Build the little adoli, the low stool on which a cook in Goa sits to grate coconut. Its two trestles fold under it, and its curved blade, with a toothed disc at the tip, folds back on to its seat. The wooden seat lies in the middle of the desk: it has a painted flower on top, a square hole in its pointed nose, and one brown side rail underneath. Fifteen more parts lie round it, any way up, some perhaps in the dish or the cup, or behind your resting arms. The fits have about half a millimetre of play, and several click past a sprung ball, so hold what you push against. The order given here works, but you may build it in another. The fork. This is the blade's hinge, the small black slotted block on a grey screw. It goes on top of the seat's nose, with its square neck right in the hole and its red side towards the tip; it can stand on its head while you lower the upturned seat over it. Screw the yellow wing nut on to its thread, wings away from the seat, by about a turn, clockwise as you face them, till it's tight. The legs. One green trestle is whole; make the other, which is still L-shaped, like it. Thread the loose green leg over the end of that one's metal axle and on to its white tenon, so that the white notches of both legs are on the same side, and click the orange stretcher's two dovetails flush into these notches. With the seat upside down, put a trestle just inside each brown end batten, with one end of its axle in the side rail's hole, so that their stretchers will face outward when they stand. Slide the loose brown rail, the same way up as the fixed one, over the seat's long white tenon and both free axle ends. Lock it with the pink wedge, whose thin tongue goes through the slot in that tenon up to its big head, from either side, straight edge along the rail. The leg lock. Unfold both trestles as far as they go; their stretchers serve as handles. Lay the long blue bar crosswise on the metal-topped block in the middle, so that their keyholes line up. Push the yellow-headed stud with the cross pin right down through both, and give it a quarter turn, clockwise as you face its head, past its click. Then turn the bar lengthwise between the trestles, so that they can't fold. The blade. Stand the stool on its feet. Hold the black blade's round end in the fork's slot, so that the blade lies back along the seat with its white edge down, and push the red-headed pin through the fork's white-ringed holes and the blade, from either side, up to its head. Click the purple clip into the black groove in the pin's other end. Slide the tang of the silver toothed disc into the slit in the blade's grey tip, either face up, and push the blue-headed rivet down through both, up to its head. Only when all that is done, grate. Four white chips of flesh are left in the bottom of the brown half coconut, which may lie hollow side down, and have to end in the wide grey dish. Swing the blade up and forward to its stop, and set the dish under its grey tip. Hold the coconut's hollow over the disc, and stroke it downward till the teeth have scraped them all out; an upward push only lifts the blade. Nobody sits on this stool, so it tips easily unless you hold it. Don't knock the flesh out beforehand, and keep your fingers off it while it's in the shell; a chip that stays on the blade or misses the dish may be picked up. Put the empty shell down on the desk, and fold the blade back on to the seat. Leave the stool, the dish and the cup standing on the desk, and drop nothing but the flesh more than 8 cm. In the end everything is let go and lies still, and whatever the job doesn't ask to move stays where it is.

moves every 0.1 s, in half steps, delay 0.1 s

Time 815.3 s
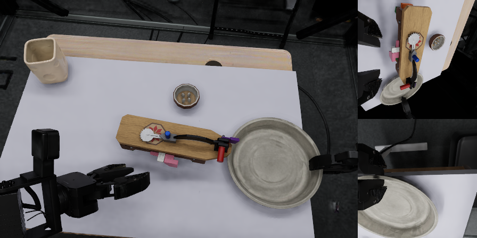C566 R587678296445583506417445508007e632592228 L481651286568559542573442464043e379606201

R470502496
R472502501
R476502503
R486500501
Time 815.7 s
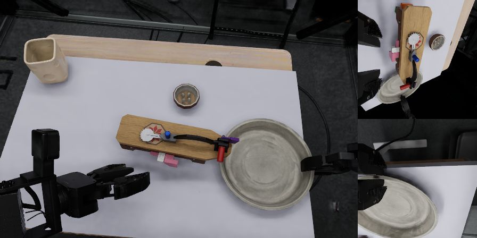C566 R582678296444583506417444507007e632592228 L481651286568559542573442464043e379606201

R488500499
R486500501
R482500501
R482500503
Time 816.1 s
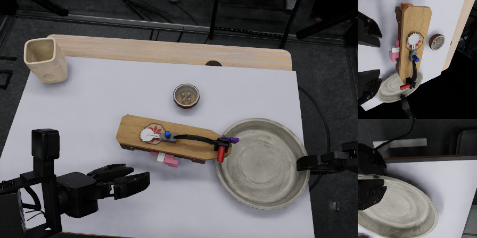C566 R579678296444583506417444507007e632592228 L481651286568559542573442464043e379606201

R484502503
R490500501
R496500500
hold
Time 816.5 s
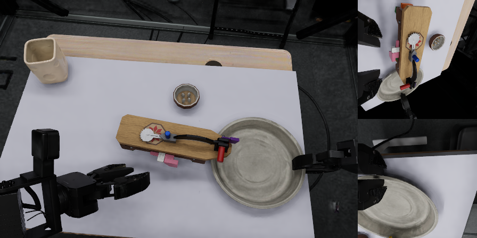C566 R577678296444583506417444507007e632593229 L481651286568559542573442464043e379606201

hold
R498500500498500500516
R498500500498500500516
R500500500500500500513
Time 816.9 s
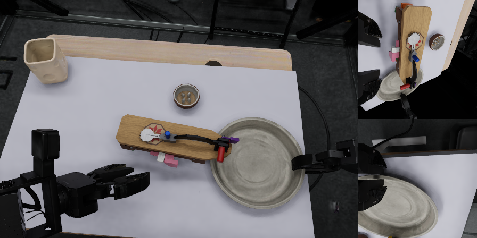C566 R576678296444583505418444508012e632593229 L481651286568559542573442464043e379606201

R502502500500500500506
hold
hold
hold
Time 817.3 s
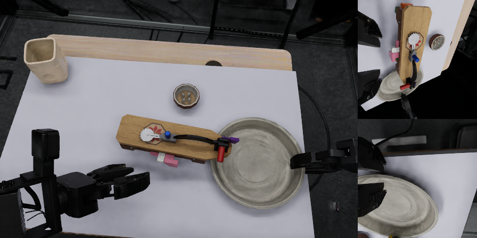C566 R577678296444583505418444508022e632593229 L481651286568559542573442464043e379606201

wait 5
R506490498 L498500502498496500500
R512480499 L498500504494494500500
R518472501 L500498506494492500500
R518470503 L500500506494492500500
R518470503 L502500504492494500500
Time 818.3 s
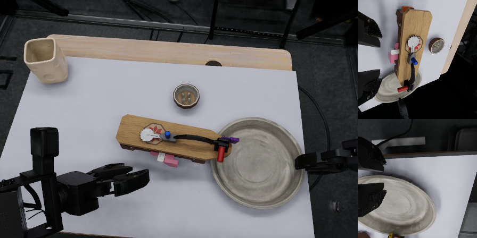C566 R579674295444583504418444508022e632591228 L481651287566561544575440471043e379605202

R516470505 L500500504492494500500
R516472503 L498500508494494500500
R516472503 L500500506494494500500
R510470502 L500500506494494500500
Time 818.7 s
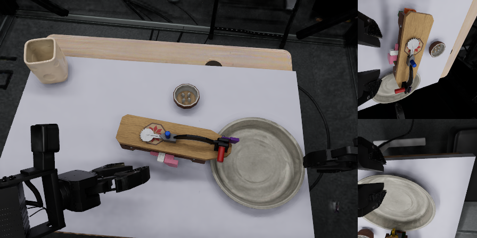C566 R582669295444583504418444508022e633589228 L481651288564563543576439477043e378604205

R504468504 L500500506492492500500
R502466504 L498502506492492500500
R502466504 L500502504494494500500
R502468502 L500502506494494502500
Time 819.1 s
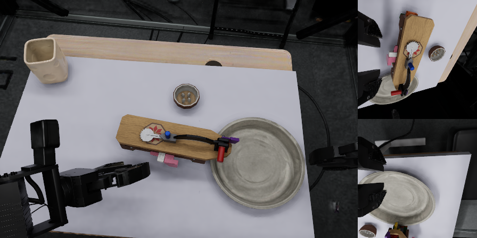C566 R582663296444583505418444508022e633588227 L480651289562565543577438484043e377603207

R504470502 L500500506492494502500
R502470502 L500498504492494500500
R502468502 L500500504494492500500
R500468502500502500500 L498502506494492500500
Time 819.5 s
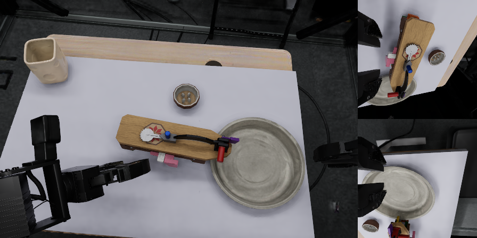C566 R582658295444583505418444508022e634586227 L480651290560568543578438490043e377602210

R498470504 L500500504492492500500
R496470504500504500500 L500500508490492499500e491470528
R494470502498504500500 L502500506492492500500e491464530
R494470502498504500500 L500502504492492502500
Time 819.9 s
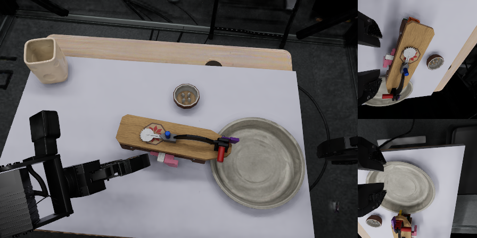C566 R582652296444583505418444510022e634585226 L480651292557570543578437498043e376599213

R494470502 L498502504490492501500
R496476502500504500500 L498500504492494502500
R488480503496508500515 L500500506492494500464
R480484505494510500515 L500500506492492500464
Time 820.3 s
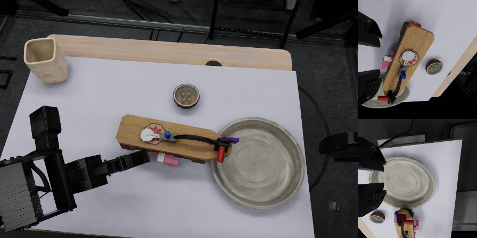C566 R580647296444583506418444514023e634584225 L479651293555573541578438507039e375593218

R474484505494510502511 L498502508490490501472e496454536
R476484503494512502505 L500502508490490501489e498446540
R476484503492512502500 L500502506490490501500
R484488501494506500500 L500500502492494500500
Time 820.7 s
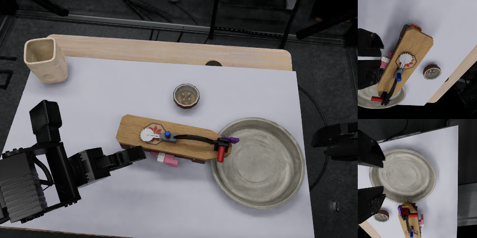C566 R575643297444582506421444525036e635583224 L479652295551576540577439518004e374585225

R480494501496508500500 L500500504492494500500
R474494505494512502500 L498500510490490501500
R470494500492512502500 L496500510490488501500
R470494502492512502500 L498498508490490501500e505482524
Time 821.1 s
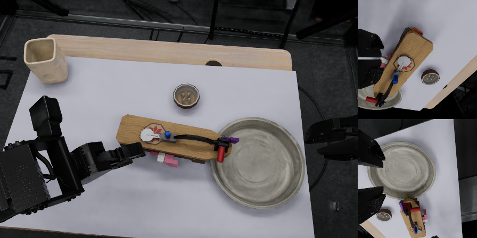C566 R570642298444582506423445533036e635583223 L478652296548579538576441527004e375579231

R472494503492512502500 L500500508490490499500
R472496503492512502500 L499500510490490499500
R472498503492512502500 L498502510490488501500
R470498500492514502500 L497500512490488501500
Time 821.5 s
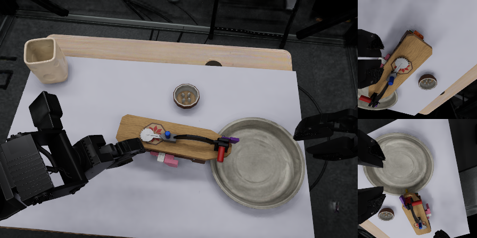C566 R565642299443582507427446542036e635583223 L478652298545582536574443536004e376575235

R470498502492514502500 L499500510490490499500
R472498501492512502500 L497498512490490499500
R472498501492512502500 L497498512490490501500
R470498500490512501500 L497498512490488501500
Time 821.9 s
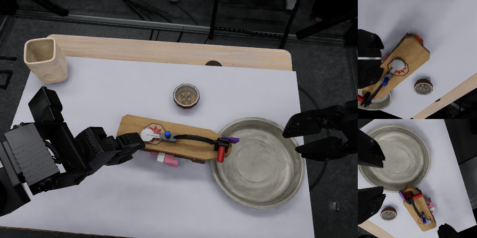C566 R560642300443582508432448552036e635583223 L478652299543584532571447546004e378571240

R468498502490512501500 L498500510490488501500e505508516
R468498502492512502500 L498500510490488499500e503516512
R470498502492512502500 L499500510488488499500
R470498502492512502500 L497500512488490501500
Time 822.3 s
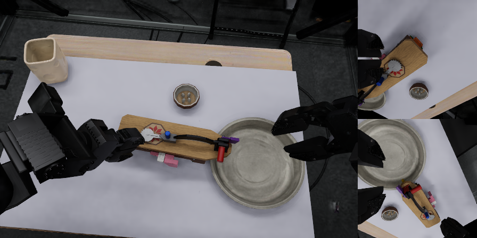C566 R554642301443582508438452562036e634583225 L477652301539587529567451556004e379572243

R470498502492512502500 L499498512490490499500
R468496500492512502500 L499500510490488498500
R468496502492512502500 L499502510488486499500
R470496502492512504500 L498502510488488499500
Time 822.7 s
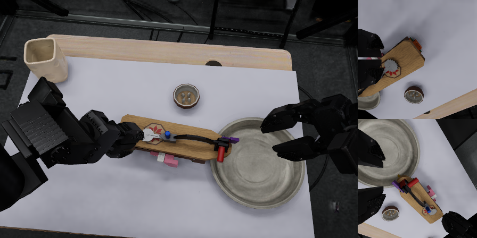C566 R548642302443582508445455571036e634584227 L477652303537590525563456565004e380579245

R472496503492512504500 L502500508490490498500
R470498504492512502500 L499500510490488499500
R468496504494512502500 L499500510488488499500
R468494502494512502500 L499500510488488499500
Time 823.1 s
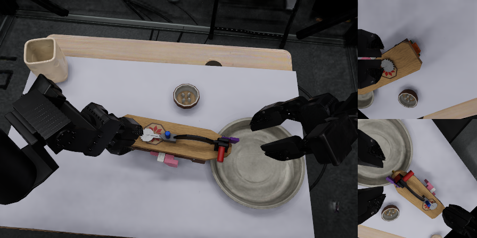C566 R543642302443582508453459578036e633584230 L476652305535591521557462573004e382586247

R472496503492512502500 L499500510490488499500
R470496502492512502500 L499500510490488499500
R470496504492514502500e491516522 L499500510490488499500
R468494504492512502500e489516523 L499500510488488499500
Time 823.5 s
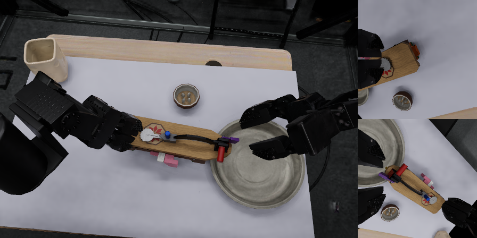C566 R537642303443582509461464585036e631585234 L476652307533593516551468580004e384592250

R468496500492512502500 L499500510488488499500
R472498503492512502500 L499500510490490499500
R472496503492512502500 L498500510490490499500
R472496505492514502500 L498500510490488499500e517530513
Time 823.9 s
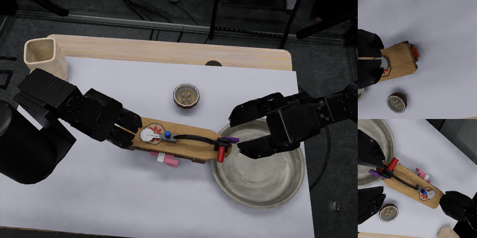C566 R531642304443582509470469590036e629588239 L476652308532594511545475586004e387596253

R470496504494512502500 L499500510490488501500e521534513
R470496504494512502500 L501500510488488499500
R472496503492512502500 L499498512490488499500
R472494503492512502500 L497498512490488499500
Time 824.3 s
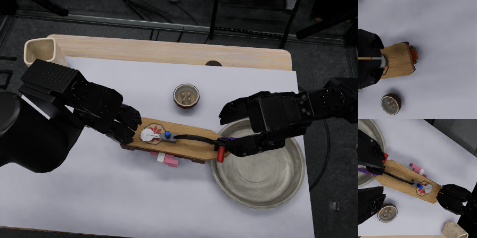C566 R525642305443582510479474594036e625589245 L475652310531595506537482591004e390601256

R472496505492512502500 L499498510490490499500e519524513
R470496506492514502500 L498500510488488499500e521526513
R472496507492514502500 L499502510488488499500
R474494507494512502500 L498500510490488501500
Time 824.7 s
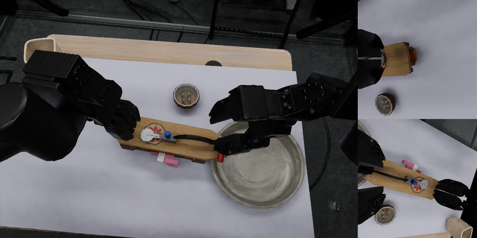C566 R519642306443582510489480597036e621590251 L475652312530595501530490595004e394604258

R474496507494512502500e475520527 L499500510492490502500
R472498505492514502500e471524527 L500504508492492500500
R470500502490514503500 L498508508492492500500
R472500507492514502500 L498508506492492500500
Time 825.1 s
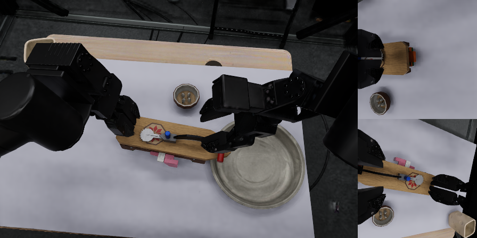C566 R513642307443581511499487599036e614594257 L475653314530595497523496597004e396605261

R476500507492512502500 L500506504494494500500
R474502503492512502500 L500510502
R474506505492514502500 L500516500
R474506503492512502500 L500520500
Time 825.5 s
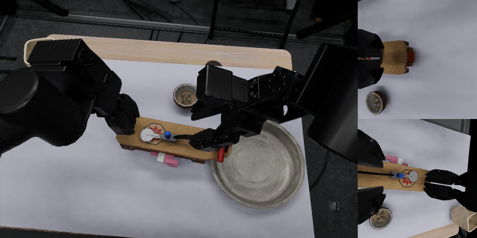C566 R508643308443582511508491599036e609597261 L475654314531595495520498598004e397605262

R478506505492512502500 L500520498
R478504505492510502500 L498516498498500502500
R486502501494506502500e490494509 L498512498
R494508502e504486502 L500506500e504512498
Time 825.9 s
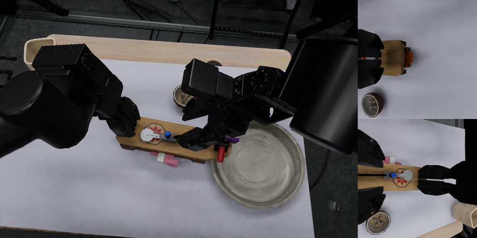C566 R503644308443582511515497599036e602601265 L475657314530595495520499598004e398606261

R502514506500504500500 Le504510498
R498518500
R498516498
R498512500e504486502
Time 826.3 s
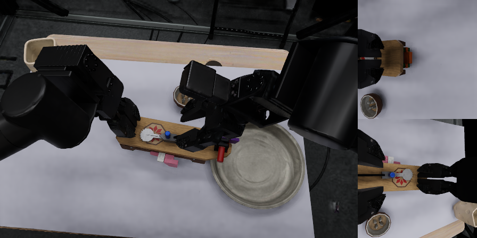C566 R502646309443581512517498599036e603601265 L475658314530595494520500598004e398608261

R498512500498502500500e506484502
R502510502
R500510502
R498508500
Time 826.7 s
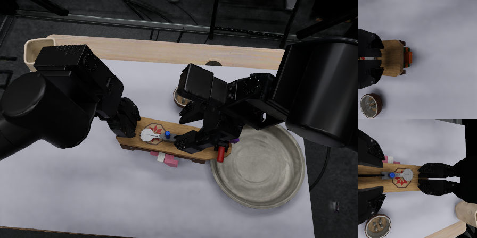C566 R502649309443582511517498598036e603599265 L475658314530595494520500598004e398608261

R500508500
R498508500500502500500e504488502
R498508500e504486502
R502508502
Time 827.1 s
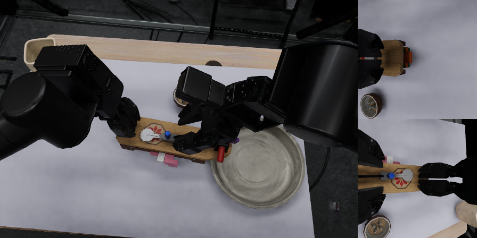C566 R501650309443581512518499598036e603599265 L475658314530595494520500598004e398608261

R502508502
R502508502498502500500
R500508500
R498508498
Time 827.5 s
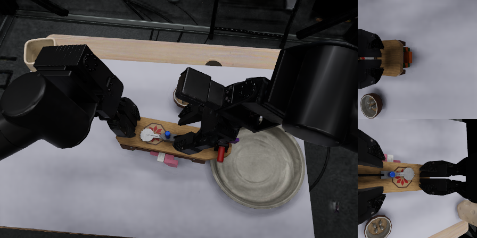C566 R501652309443582512519499598036e603598265 L475658314530595494520500598004e398608261

R498508498e502490502
R500506500e504488502
R504502502
hold
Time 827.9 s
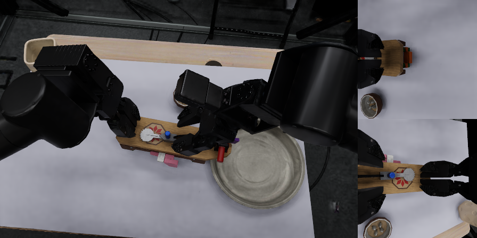C566 R500653309443582511519499598036e603598265 L475658314530595494520500598004e398608261

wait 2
L500502500
L500506500
L500508500
L500508500500498498500
L500508500
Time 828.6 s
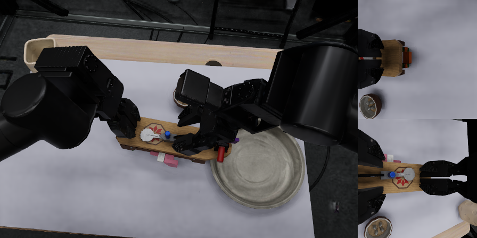C566 R501653309443582512519499598036e604598265 L475659314530595494520500598004e398608261

L498508500
L498506500
L498506500
L498506500
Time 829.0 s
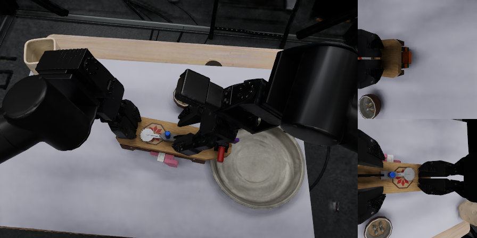C566 R501653309443582512519499598036e604598265 L475660314531595494519500598004e398609260

L498506500
L498508500
L496508500
L496506500
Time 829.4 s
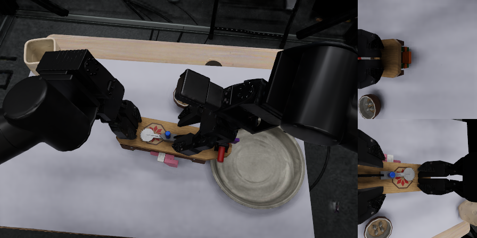C566 R501653309443582512519499598036e604598265 L475661314531595494520499598004e398609260

L496506500
L496506500
L496506500
L496506500
L496506500
L496506500
L496508500
L496510500
L496510500
L496510500
L496508500
L496508500
L496510500
L496510500
L496508500
L496508500
R494510500 L496510500
R488518499 L496510500
R484522497 L496508500
R488520499 L496508500
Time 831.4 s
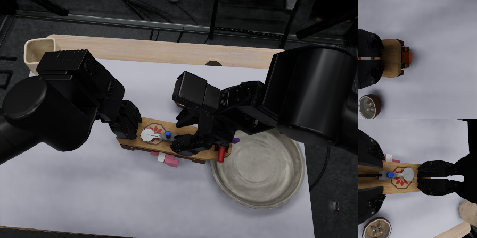C566 R499655309443582512519499598036e603598266 L475661314531595494520499598004e398609260

R490518499500498498500 L496510500
R494510500 L496510500
R494508498 L496508500
R494510502 L496508500
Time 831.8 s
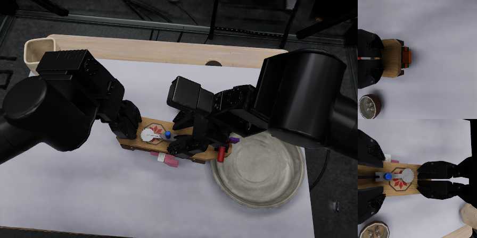C566 R498658309444582511518499598036e601600266 L475661314531595494520499598004e398609260

R490514499 L496510500
R490514499 L496510500
R494508500498498500486 L496508500
R498504500500498500486 L496508500
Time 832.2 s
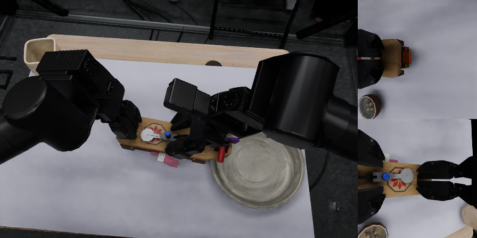C566 R496660309444582511518499598035e600601267 L475661314531595494520499598004e398609260

R500500502500500500489 L496510500
R500500500500500500495 L496510500
L496508500
L496508500
